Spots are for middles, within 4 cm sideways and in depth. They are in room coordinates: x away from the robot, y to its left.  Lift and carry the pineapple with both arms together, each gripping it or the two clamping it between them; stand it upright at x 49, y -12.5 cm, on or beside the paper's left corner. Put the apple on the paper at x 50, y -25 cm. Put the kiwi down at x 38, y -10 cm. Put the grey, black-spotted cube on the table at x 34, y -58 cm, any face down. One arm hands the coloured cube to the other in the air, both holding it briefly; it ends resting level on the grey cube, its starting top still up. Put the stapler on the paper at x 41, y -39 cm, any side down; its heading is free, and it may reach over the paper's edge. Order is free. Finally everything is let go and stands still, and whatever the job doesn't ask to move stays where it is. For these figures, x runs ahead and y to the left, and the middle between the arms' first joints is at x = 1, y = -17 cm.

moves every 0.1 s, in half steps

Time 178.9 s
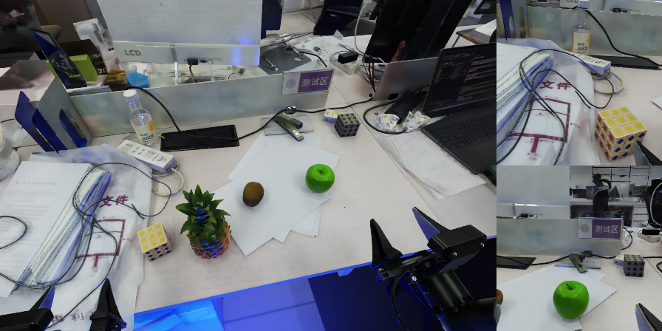C549 R569603308473491596596503528088 L429615280486511598599497515088

R489482502498490498500 L505484505500510502500
R476466506497480495500 L509470508498518502500
R456432508500464492500 L523440517499536504500
R441412509500454490500 L532424523499548506500
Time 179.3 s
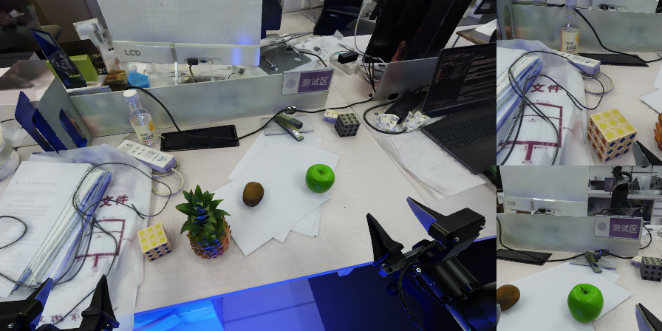C549 R564596309459497591591501541088 L430610282497515599600497503088

R425414510500446488500 L541422528498558508500
R417428510498442487500 L547426530498562508500
R408458513496442487500 L554444537498564508500
R401474515499442485500 L557460542498562508500
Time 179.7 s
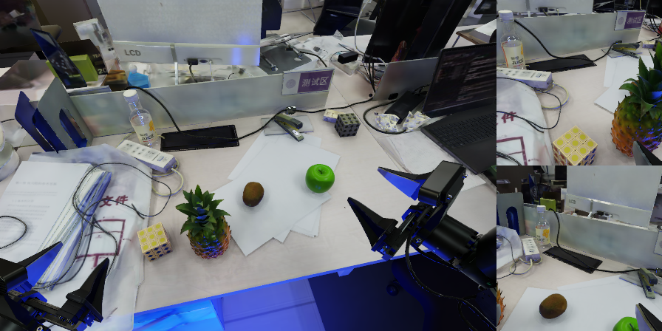C549 R548586313430504571571498571088 L437598289532519593595498468088

R395498516499442485500 L562492547498562508500
R391512517499444485500 L566510549500560508500
R393528518498444487500 L559534544500560508500
R399538517500444488500 L550544538500560508500
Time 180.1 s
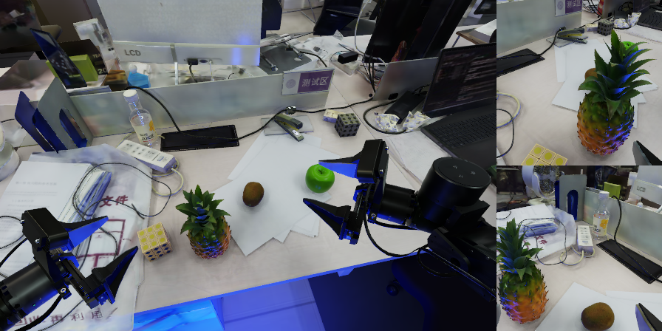C549 R528591317410515540540497591088 L447603299562525574577498436088

R409552515500442488500 L542556526500560508500
R418560511500442488500 L537564517501558506500
R432576505498442487500 L531564508501552504500
R441588501498442487500 L528558503502548502500
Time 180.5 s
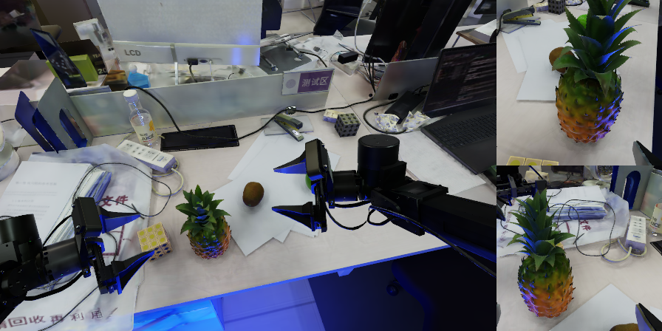C549 R513604321403523506506498600088 L452616304581530550553498415088

R454588497498448489500 L522544500502540500500
R464582495498454491500 L519536496502534498500
R473564493497460493500 L515522495503524496500
R480552490497466495500 L514512492501518496500
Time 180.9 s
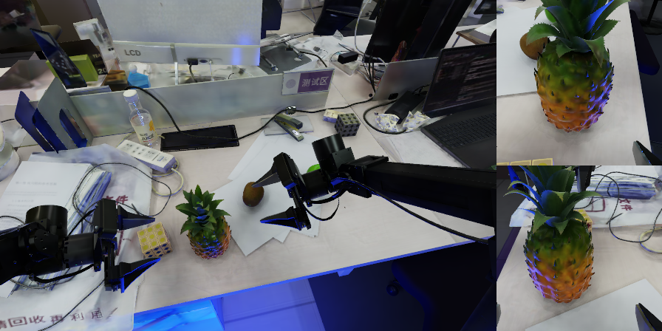C549 R506619322407530480479501598088 L455624305588533534536499407088

R486534487496476497500 L509500494503510494500
R490524488496482499500 L507494495501506494500
R496506491498488502500 L505490497501502494500
R500498492497494504500 L505490497499502494500
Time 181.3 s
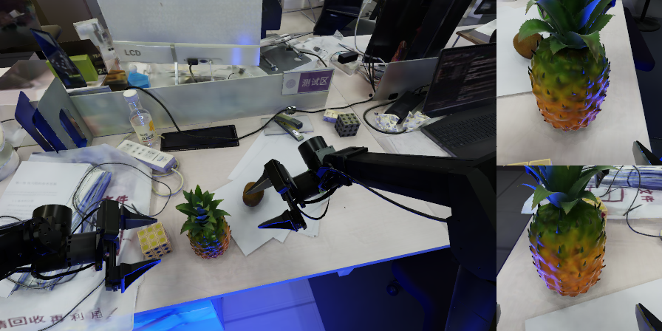C549 R505625321410532471470502595088 L455625305589533531533500406088

R500492492497496504500 L505490497499500494500
R499492494 L505490497501500494500
R499492494 L505490495499502494500
R499494494 L505488497499502494500
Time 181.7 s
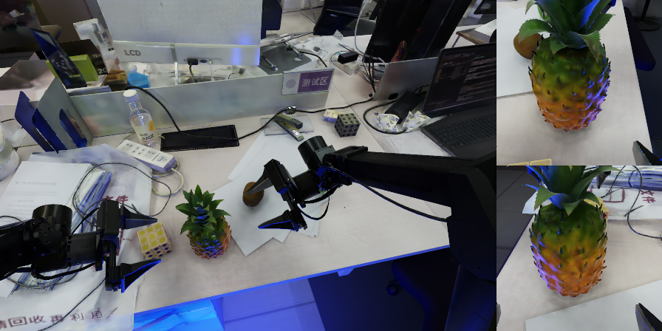C549 R505624321410532471470502595088 L455625305589533532533500406088

R499494494 L505490497499500494500
R499494494 L505492495499500494500
R499492494 L505492497499500494500
R499492494 L505490497501502494500
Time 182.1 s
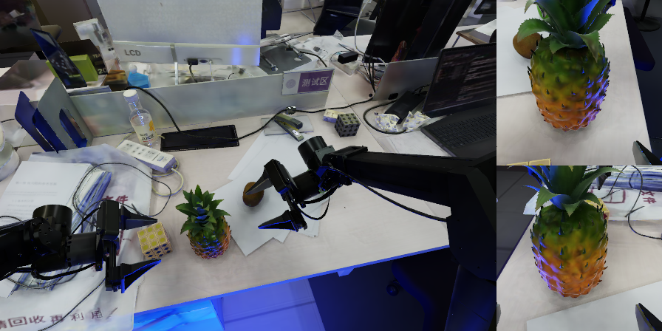C549 R505624321410532470470502595088 L455625305589533531533500406088

R501494496 L505490497501502494500
R501496496 L505488497499500494500
R501496496 L505490497499500494500
R498496498 L505490497499500494500
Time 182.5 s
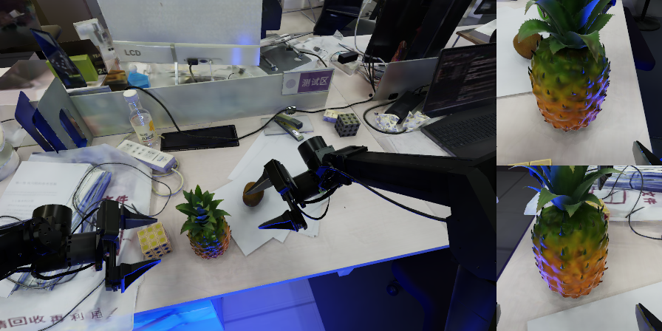C549 R505624321410531470469502595088 L455625305589533532533500406088

R500496498 L505490497499500494500
R501496496 L505490495499500494500
R501494496 L505490495499502494500
R501494496 L505488497499502494500
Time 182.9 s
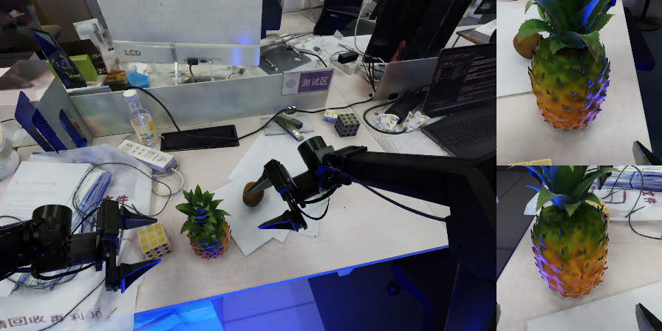C549 R505624321410531470469502595088 L455625305589533532533500406088

R501494496 L505490497499500494500
R501494496 L505492497499500494500
R501494496 L505492497499500494500
R500496498 L505490497501502494500
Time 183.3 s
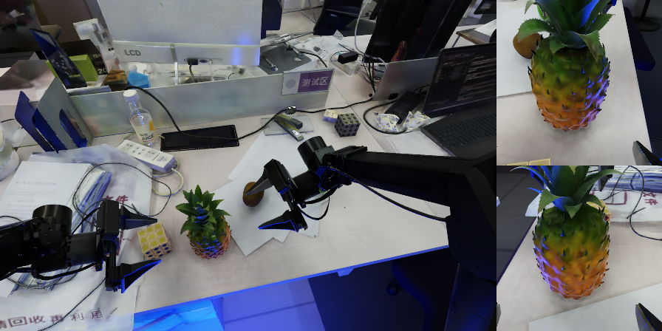C549 R505624321410531470469503595088 L455625305589533532533500406088

L505490497499502494500
L505490497499500494500
L505490497499500494500
L505490495499500494500
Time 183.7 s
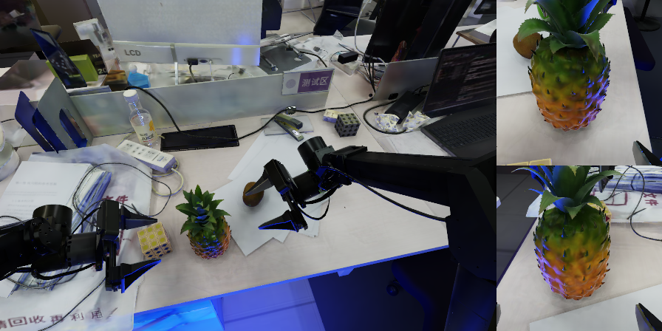C549 R505624321410530469469503595088 L455625305589533531533500406088

L505488497499502494500
L505488497499502494500
L505490497499500494500
L505492495499500494500
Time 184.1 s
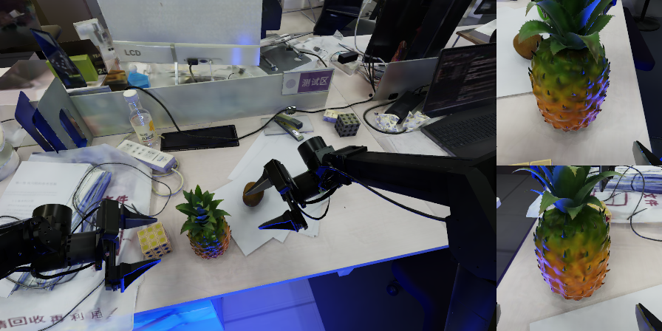C549 R505624321410530469469503595088 L455625305589533531533500406088

L505492495499500494500
L505490497501500494500
L505490497501500494500
L505488497499502494500
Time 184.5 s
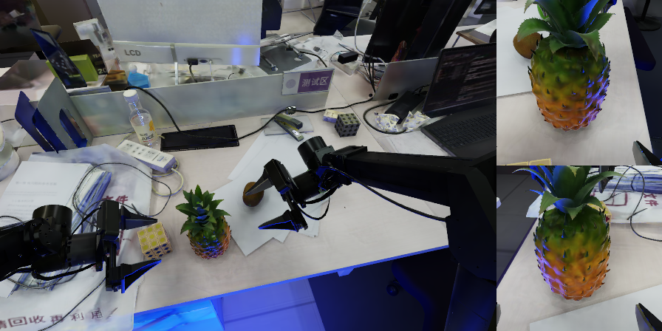C549 R505624321410530469469503595088 L455625305589533532533500406088

L505488497499502494500
R479504494 L524494503499500494500
R460510486 L541502510499500494500
R437518480 L561504522501500494500
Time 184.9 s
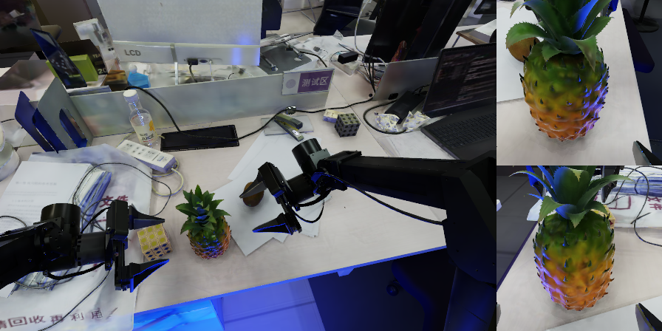C549 R500625318410529468467503594088 L460626306590532531533500405088

R426522482 L568508527
R429524486 L566510527
R437526488500506498500 L558510526
R452524493500506498500 L543508519
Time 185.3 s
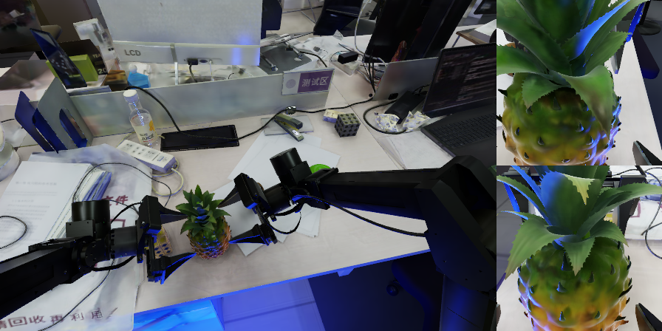C549 R488628314410529468467502594088 L472629310590531531533500406088

R462518497500506498500 L534508513
R473516501500506498500 L525504509
R479514502 L521504506
R487512504501504496494 L512502502498500498494
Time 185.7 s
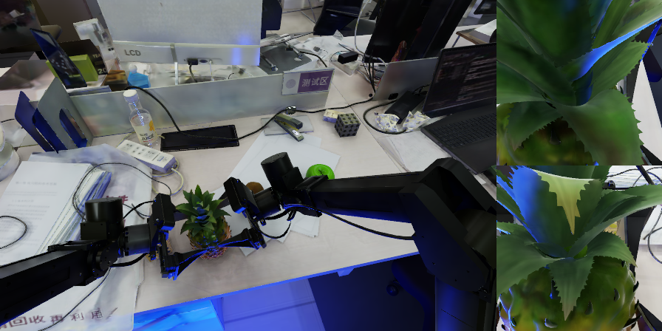C549 R483629313410529468468502595087 L477630312590531532534500406087

R493510503501504496494 L504500499498502498494
R497508506
R499508506
R499508506 L503498496
